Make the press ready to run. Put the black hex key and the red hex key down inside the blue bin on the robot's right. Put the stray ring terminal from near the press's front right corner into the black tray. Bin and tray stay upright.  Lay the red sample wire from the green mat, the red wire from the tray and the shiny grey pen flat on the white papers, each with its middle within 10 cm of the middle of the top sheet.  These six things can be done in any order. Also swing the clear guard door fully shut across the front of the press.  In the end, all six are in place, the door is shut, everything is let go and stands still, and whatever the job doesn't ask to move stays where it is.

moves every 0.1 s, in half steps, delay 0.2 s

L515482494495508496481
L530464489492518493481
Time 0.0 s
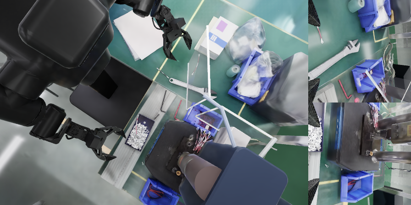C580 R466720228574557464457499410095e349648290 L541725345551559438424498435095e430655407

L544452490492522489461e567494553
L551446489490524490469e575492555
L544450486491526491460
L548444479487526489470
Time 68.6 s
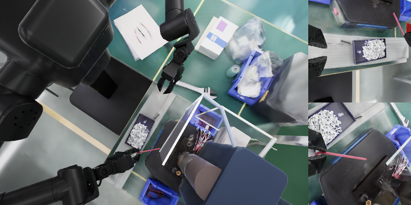C580 R481726220554582517529501404008e377625201 L509718298469582452416500554018e511652410

R543526359498552501493e524578512
R553532374502552499493
R553538379503550501493
R562542404501538497493
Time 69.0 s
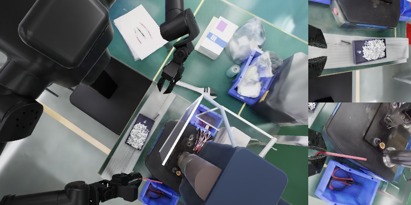C580 R485732189553585494490499401008e380632202 L509718298469582452416500554018e511652410

R556556427501526497493
R541570462502514499493
R532570483504506498493
R524558494
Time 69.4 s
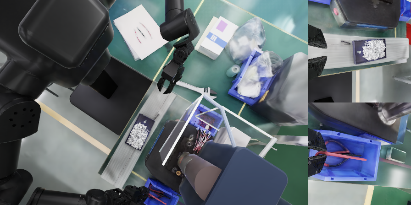C580 R493743170549585481466499406008e392647205 L509718298469582452416500554018e511652410

R516546496
R513522500499500498514
R508506502500500500510
R505498502500500500508
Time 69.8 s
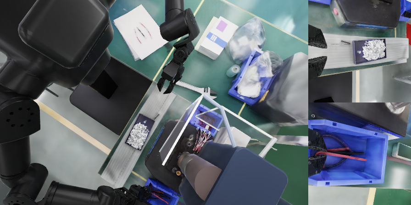C580 R496754168549585481464500407008e399654208 L509718298469582452416500554018e511652410

R504498500
hold
hold
hold
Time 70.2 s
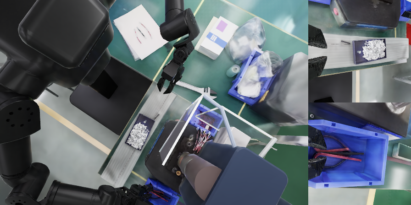C580 R497754168549585481464500407016e400654208 L509718298469582452416500554018e511652410

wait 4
R500472500
R500444500
R492410498499496498500
R482394500
R443406517497488499517
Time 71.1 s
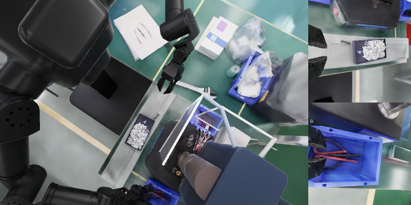C580 R497747170550585482465501406017e397650207 L509718298469582452416500554018e511652410

R411424538497478499517
R390462545497476504524
R394480543498478505516e428392493
R415494536499484507515e457412496
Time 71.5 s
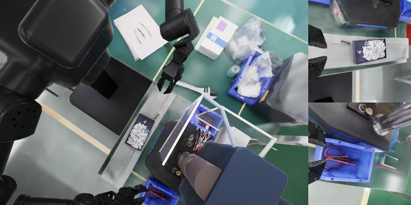C580 R488729175554583487475501403032e383635202 L509718298469582452416500554018e511652410

R437498527498490505509
R465502516500494504505
R480506506
R495502503
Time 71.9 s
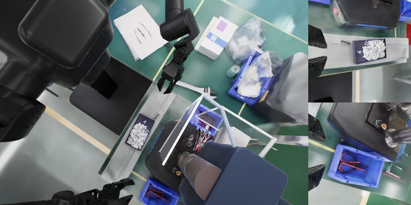C580 R475726181554584491484500401048e374620201 L509718298469582452416500554018e511652410

hold
hold
hold
hold
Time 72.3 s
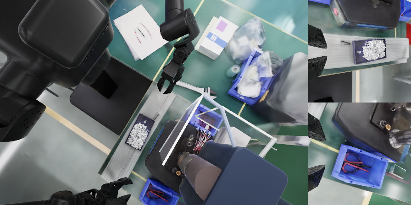C580 R473727181552585492485500401049e374618201 L509718298469582452416500554018e511652410

hold
hold
hold
hold
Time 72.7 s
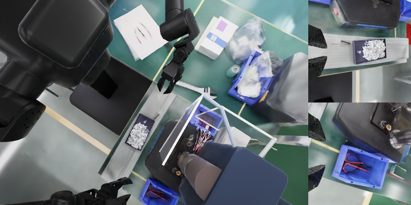C580 R473727181552585492485500401049e374618201 L509718298469582452416500554018e511652410

hold
hold
hold
hold
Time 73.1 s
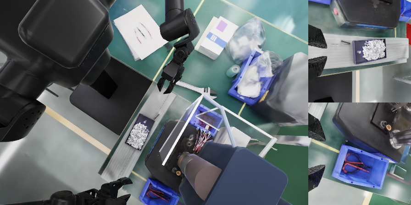C580 R473727181552585492485500401049e374618201 L509718298469582452416500554018e511652410

hold
hold
hold
